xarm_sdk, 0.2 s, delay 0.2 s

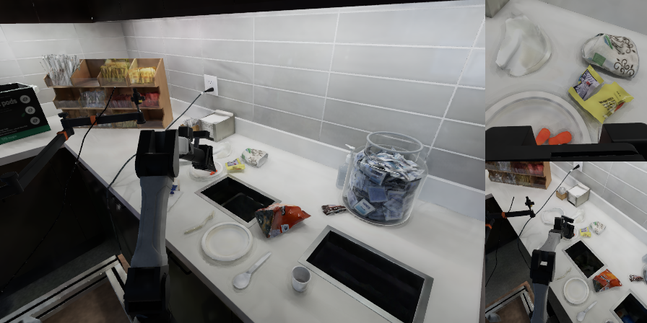R 462 389 26, 81 11 -57, 28 -93 23, 23. Camera -54 -352 575, 60 63 -49, 72 -69 -2
arm.set_servo_cartesian([461.9, 389.1, 26.2, 158.3, -52.1, 34.2])
arm.set_gripper_position(260)

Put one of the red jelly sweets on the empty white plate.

arm.set_servo_cartesian([462.8, 391.9, 9.7, 155.6, -51.5, 36.4])
arm.set_gripper_position(272)
